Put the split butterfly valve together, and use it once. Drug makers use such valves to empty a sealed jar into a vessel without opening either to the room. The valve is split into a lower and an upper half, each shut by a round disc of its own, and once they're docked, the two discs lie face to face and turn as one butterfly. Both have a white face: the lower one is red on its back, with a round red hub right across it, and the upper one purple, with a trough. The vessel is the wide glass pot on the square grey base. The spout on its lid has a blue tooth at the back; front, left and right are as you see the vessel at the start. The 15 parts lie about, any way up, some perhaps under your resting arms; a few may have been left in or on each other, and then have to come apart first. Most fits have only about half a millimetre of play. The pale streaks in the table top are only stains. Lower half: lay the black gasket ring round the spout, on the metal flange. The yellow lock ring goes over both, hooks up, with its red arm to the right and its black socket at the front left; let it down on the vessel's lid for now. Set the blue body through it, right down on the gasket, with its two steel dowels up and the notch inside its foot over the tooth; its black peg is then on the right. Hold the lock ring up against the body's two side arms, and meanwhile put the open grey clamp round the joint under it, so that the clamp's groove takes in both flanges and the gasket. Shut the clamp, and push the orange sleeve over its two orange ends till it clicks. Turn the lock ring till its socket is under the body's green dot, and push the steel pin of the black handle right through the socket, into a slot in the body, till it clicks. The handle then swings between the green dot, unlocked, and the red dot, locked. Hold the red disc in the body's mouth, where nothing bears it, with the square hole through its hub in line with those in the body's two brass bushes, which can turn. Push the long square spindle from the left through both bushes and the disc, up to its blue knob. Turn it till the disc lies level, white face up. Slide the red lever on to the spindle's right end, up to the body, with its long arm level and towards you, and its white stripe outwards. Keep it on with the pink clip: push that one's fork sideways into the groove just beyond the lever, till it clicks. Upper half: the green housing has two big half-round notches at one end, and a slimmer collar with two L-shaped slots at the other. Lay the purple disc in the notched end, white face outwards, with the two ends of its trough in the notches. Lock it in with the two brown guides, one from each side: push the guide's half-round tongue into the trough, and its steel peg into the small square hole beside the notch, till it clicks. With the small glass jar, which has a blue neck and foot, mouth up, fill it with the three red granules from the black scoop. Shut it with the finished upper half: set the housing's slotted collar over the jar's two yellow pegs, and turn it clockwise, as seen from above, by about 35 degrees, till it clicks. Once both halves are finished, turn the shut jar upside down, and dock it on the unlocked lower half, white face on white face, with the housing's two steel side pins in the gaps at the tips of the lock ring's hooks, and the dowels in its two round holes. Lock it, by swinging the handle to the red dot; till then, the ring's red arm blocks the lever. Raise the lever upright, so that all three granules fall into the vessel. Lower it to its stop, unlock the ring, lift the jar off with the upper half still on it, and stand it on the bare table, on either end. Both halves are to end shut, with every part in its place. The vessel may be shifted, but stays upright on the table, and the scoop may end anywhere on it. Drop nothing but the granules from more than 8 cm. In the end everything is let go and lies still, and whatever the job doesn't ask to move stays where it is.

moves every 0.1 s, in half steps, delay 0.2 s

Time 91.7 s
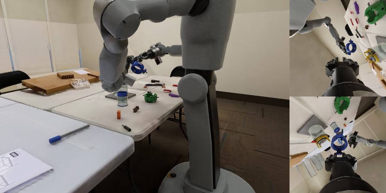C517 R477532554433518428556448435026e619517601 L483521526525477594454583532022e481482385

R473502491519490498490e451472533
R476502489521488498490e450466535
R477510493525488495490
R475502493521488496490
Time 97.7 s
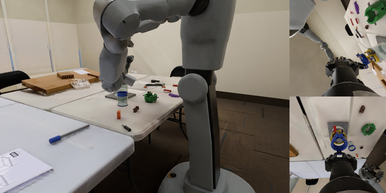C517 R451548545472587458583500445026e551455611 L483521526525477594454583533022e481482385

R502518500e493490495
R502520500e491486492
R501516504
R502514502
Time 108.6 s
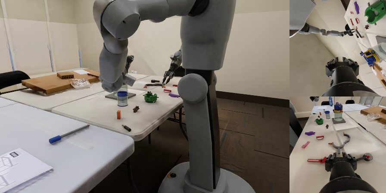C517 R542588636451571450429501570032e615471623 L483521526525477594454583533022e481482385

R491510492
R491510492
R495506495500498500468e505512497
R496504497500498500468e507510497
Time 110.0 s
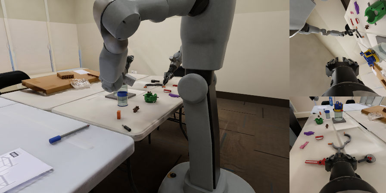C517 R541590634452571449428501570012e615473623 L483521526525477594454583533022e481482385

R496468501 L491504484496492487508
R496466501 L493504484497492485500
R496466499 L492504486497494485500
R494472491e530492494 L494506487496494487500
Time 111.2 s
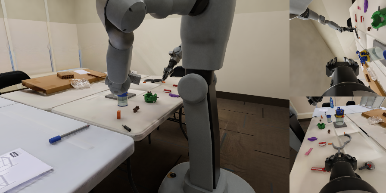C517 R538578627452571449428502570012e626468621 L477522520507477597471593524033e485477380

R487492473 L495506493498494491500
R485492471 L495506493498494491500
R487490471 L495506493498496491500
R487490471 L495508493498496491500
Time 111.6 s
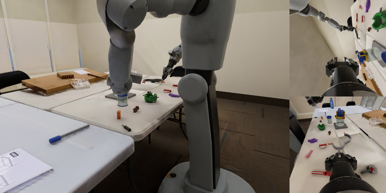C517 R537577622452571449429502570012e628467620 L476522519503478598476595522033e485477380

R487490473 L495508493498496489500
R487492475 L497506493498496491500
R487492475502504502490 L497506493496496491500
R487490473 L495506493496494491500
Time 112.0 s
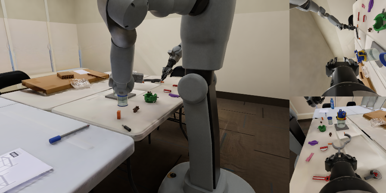C517 R535576617452571449428502570012e630466620 L475523518499479598481596521033e486476379

R490490469500504500490 L497506493498494491500
R485490471500506500490 L497508493498496491500
R487490471500506502490 L495508493498496491500
R487490471500506502490 L495508493498496491500
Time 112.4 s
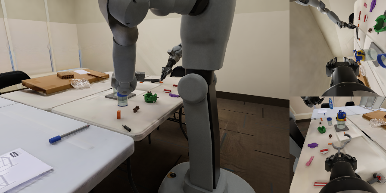C517 R533576612450572451431502572012e632465619 L474524517494481598486597518033e487474378

R489492471 L497508495498496491500
R489492473500504500490 L497506495498496491500
R489492475502508500490 L497508495498496491500
R487490473502510502490 L497508495496494489500
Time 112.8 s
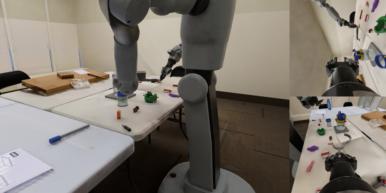C517 R531574606448572453434502575012e635465618 L472524516490482598491598517033e487474377

R488490467500508502490 L497508495496494489500
R490492467498508502490 L499506496498496491500
R492494468500510500490 L495510495498496491500
R492494468500510500490 L495510495498494489500
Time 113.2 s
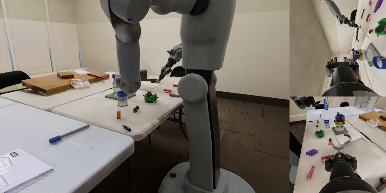C517 R528573601445571457439501579012e638464616 L471525515485485598498599515033e488473377

R490492466498508500490 L497510495496494489500
R496496479 L501506496497496493500
R494496478500506500490 L499504496499496494500
R492496476500510500490 L496508497498496491500
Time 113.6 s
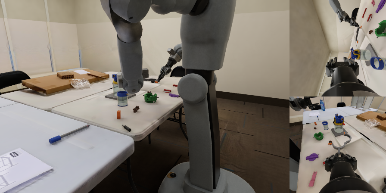C517 R526572596442572460444501583012e640463615 L470527515481487597504599514033e488472376

R492494466500510502490 L494508497498496491500
R492494468500510502490 L494508497498494491500
R492494466498510500490 L497510495496494489500
R492492468500510500490 L499510496496496489500
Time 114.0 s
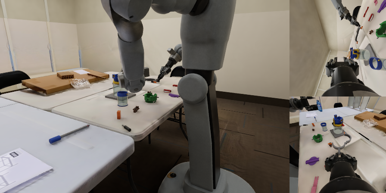C517 R524571592439571465450500587012e641463614 L469528514477489597509599513033e489472376

R492492468500510500490 L496508497498496491500
R497496475498506500490 L498506498499496494500
R494496476498506500490 L500506498497496493500
R492496476500510500490 L498508498498496491500
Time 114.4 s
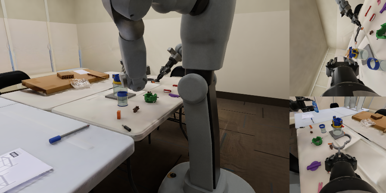C517 R523570586437571469457501590012e642463614 L468529514473492596515598512033e489471376

R492494466500510500490 L496508497498496491500
R493494464500510500490 L496510499498494491500
R492494466500510500490 L498510500498494489500
R491494464498508500490 L500510500496496489500
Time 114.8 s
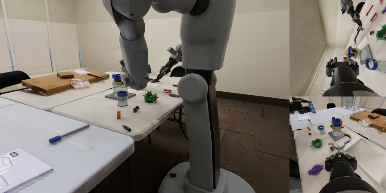C517 R521569582435572474464500593012e642463614 L467530514469495595520597511033e489471375

R491494464498508500490 L498510498496496489500
R494494476 L498504498499496494500
R495496475500504500490 L498504500499496496500
R490496476500510500490 L498508500498496491500
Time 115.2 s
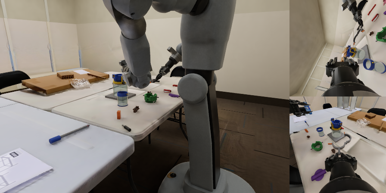C517 R519568577433572479470501595012e641463615 L466532513466499594526596511033e489470375

R491494462498510500490e493516503 L498510502498496489500
R493494462500508500490e493518503 L498508502498496491500
R491492464500508502490 L498506502498494491500
R490492466498510502490 L496504501498494491500
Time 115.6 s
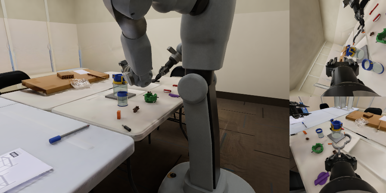C517 R517568573432572484477500597012e639465615 L465533514463502593531594510033e489470375

R490492466498510500490 L498506502498496489500
R495494475 L498504502499498494500
R493494472500504500490 L498502502499496496500
R492496476500508500490 L496504501499496494500
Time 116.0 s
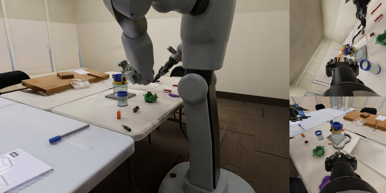C517 R515567567431572488484501599012e636468617 L464535514460506591537592510033e489470375

R491494462498508502490 L497506504498496491500
R490494466500510500490 L495506503498494489500
R491492462498510500490 L497502504500494492500
R491492462498508502490 L497504504500496492500
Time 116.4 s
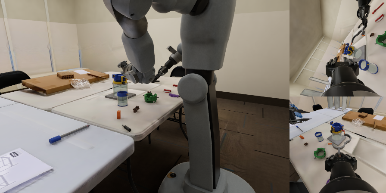C517 R514566563430572493491500600012e632472618 L463536514457510590542590510033e489471375

R490492466500508502490 L497506504498496491500
R494494476 L497502504499498496500
R497494483e496516497 L495508507497492485500
R498498498e505508497 L490520510493484472500
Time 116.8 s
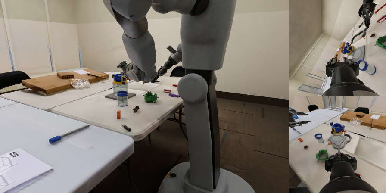C517 R512565558430572498497500600012e626477620 L463538514455513588547588511033e489471376

L497506514498490481500
L499506514499490484500
L493520513495484475500
L499508514498492481500e501520504
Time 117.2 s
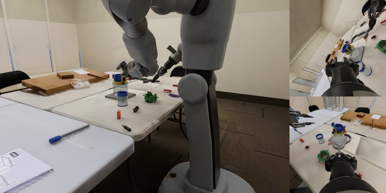C517 R512565556430571498497501600012e625478620 L461541515450523583558580513033e488473377

L499504516497492483500e501520504
L495520513493484474500
L501508516498490481500
L500504518499492484500
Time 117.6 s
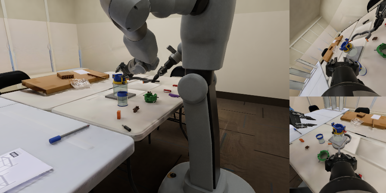C517 R512565556430571498497501600012e625478620 L460546517447535577570570516033e487478378

L499516518495486475500
L500506520498490481500
L498502520497490483500
L499514518494486476500
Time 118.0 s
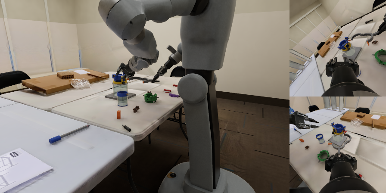C517 R512565556430571498497501600012e625478620 L460549521447546571579558520033e485483383

L498502522499490484500
L496504520497488483500
L499514518494484476500
L498504522498490481500e472510537
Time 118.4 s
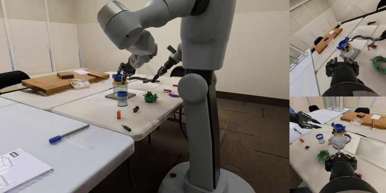C517 R512565556430571498497501600012e625478620 L461552524449556566585547526033e482489388

L496504520497490483500e466498540
L498508522494486478500
L504508521496488481500
L498504520497490485500
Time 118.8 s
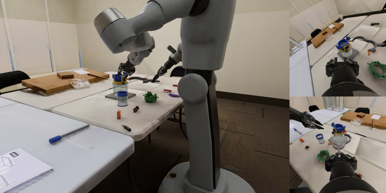C517 R512565556430571498497501600012e625478620 L462554528454566559589533533033e477492396

L503510517495490483500e472492541
L500506520495490485500e471490543
L497504514496492489500
L499502514498492489500
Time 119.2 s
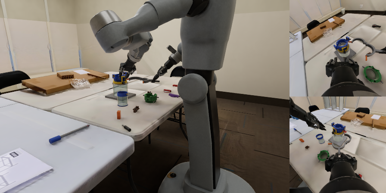C517 R512565556430571498497501600012e625478620 L464556532459574553590522539033e471493405

L500502512498492489500
L499500514498492489500e474470530
L500502512498494489500e470460529
L496500509497494493500
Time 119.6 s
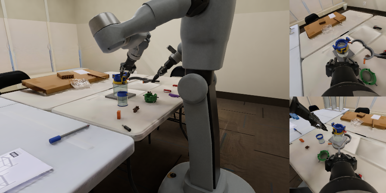C517 R512565556430571498497500600012e625478620 L465557535464579550589514543033e468493410

L500504508497494493500
L498500508499496496500e484472517
L497498507499496496500e481460515
L499502506499496494500
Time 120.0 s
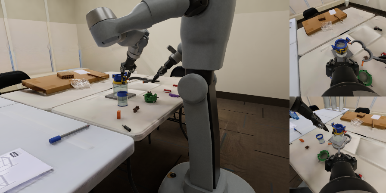C517 R512565556430571498497500600012e625478620 L466557537467582547588509546033e465488415

L501502506499496494500
L501502506497496493500e487472516
L500498510499496494500e484464521
L497500507499496496500
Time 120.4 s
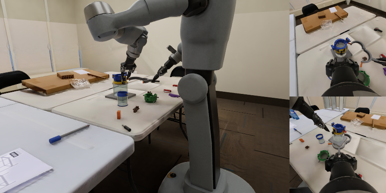C517 R512565556430571498497500600012e625478620 L467558538469584546587506549033e462484418

L501504504497496493500
L501502506497496493500
L498498510499496496500e490472518
L498498508499496496500e489466516
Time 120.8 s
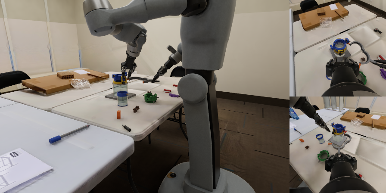C517 R512565556430571498497500600012e625478620 L468558539473586544586502551033e460479422

L495500503
L496502499
hold
hold
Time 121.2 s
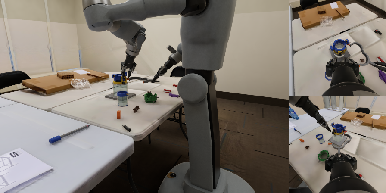C517 R512565556430571498497500600012e625478620 L468558541474587543585500552033e458476424

hold
L497508504
L495514507
L495516507
L495516505e496488511
L495516505500498500500e493482513
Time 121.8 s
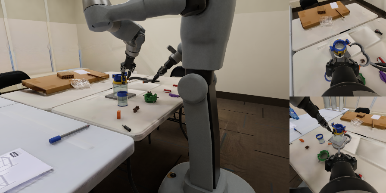C517 R512565556430571498497500600012e625478620 L467559542474586543585500552033e458476425

L493512505
L495510503
L495508505
L497510504
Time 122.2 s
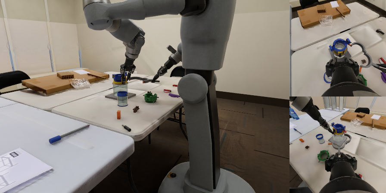C517 R512565556430571498497500600012e625478620 L466562543473586543585500553033e458474428

L497512504e496488511
L497512504e496484511
L493506503500498500500
L495508503
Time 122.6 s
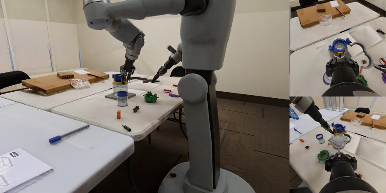C517 R512565556430571498497500600012e625478620 L466563544474586543585500553033e457474429

L497508504
L498510502
L498512502
L497512504e498490512
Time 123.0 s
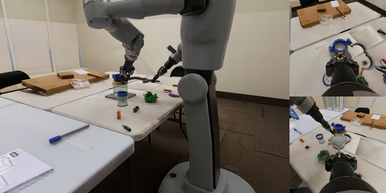C517 R512565556430571498497500600012e625478620 L465564545473586543584500554033e457473430

L499510504e496488511
L496502501500500502466
L498502500500500500467
L498500500500500500477
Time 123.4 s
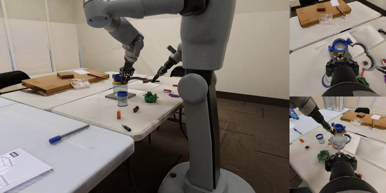C517 R512565556430571498497500600012e625478620 L465566545473586543584500554028e456472432

L498500500500500500487
L498500500500500500486
L498500500500500500486
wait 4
L500496500
L500492500
L500492500
L502492502
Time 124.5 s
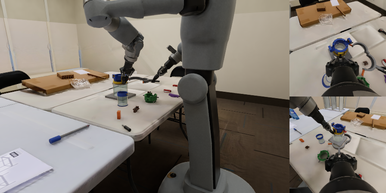C517 R512565556430571498497500600012e625478620 L465566545473587543584500554014e456472432

L502490502
L500488502
L500490502e497482504
L500492502e497482504
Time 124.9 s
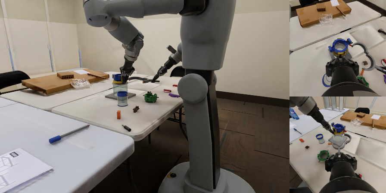C517 R512565556430571498497500600012e625478620 L465565545473587542584500554014e456471432

L500492502
L502494500
L502494500
L502496500
